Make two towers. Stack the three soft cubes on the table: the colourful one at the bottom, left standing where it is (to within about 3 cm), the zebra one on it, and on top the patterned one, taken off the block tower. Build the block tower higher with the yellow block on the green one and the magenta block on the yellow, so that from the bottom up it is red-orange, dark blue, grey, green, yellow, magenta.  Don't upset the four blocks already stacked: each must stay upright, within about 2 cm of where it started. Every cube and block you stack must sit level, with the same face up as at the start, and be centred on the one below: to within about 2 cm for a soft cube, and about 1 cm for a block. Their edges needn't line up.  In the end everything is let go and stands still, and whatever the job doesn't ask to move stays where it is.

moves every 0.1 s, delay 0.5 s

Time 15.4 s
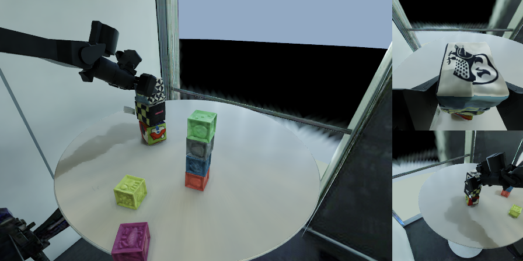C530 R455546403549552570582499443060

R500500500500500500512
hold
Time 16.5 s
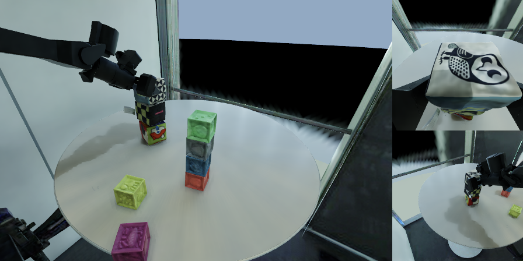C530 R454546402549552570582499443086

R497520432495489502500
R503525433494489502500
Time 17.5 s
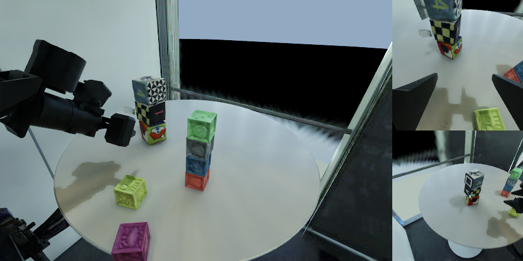C530 R448559348529561573593500463086

R503509491
R501504497
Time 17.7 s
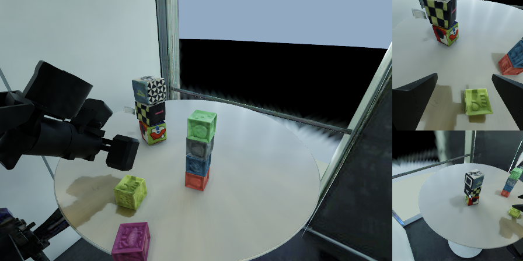C530 R452567333525565572595500467086

hold
hold
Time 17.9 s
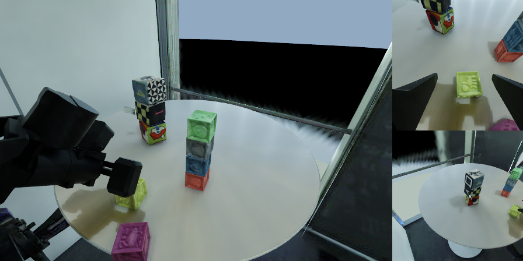C530 R454573326525567570594500467086

hold
hold
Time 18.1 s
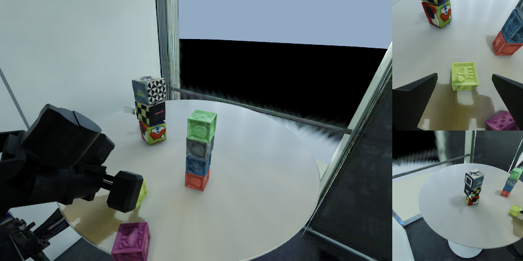C530 R455575324525567570594500467086

R502507503
R504515506500501501500
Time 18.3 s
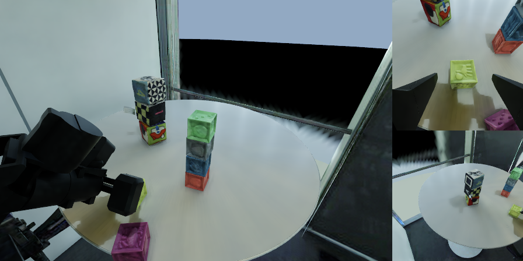C530 R455575324524567570595499468086

R505522510
R505525513
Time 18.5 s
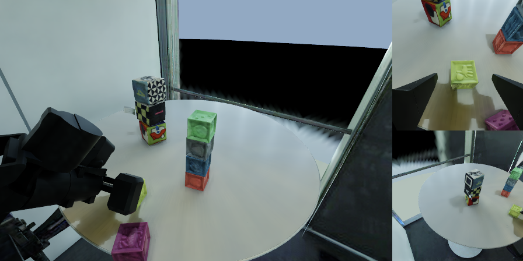C530 R455575324524567570595499468086

R504520511
R503514508
R502506504
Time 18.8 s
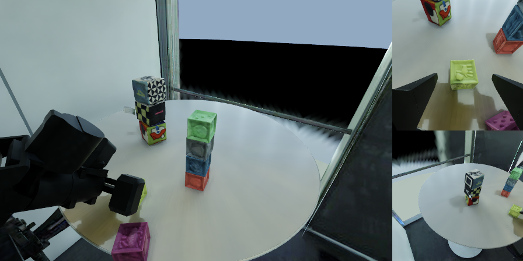C530 R455578325524567570595500468086

R501501502
hold
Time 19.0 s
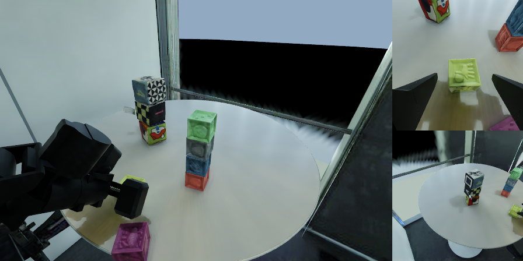C530 R456583327524567570594500467086

hold
hold
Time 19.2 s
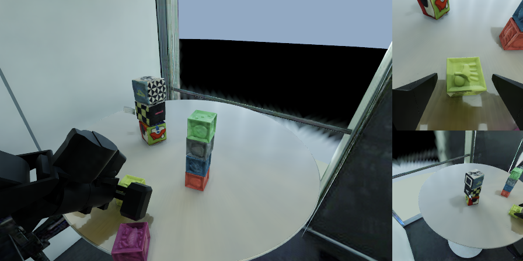C530 R457585329524567570594500467086

R501500500500500500460
R501499500500500500460
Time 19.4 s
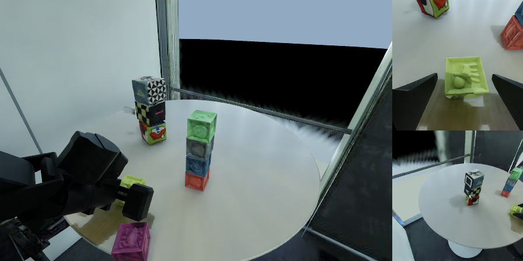C530 R457587329524567570594500467086

R501499500500500500465
R499500500500500500486
R500500500500500500490
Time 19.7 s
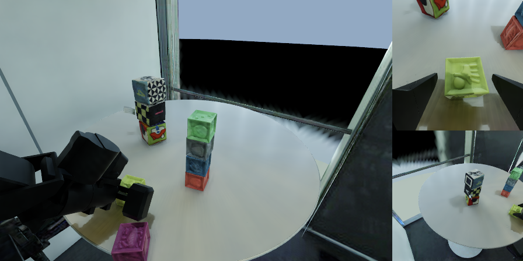C530 R457587329524567570594500467086

R500500500500500500490
R500490500500501499491
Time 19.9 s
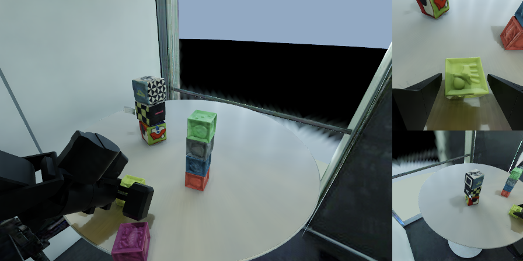C530 R457586329524567570594500467050

R499480500
R502460500500504500490
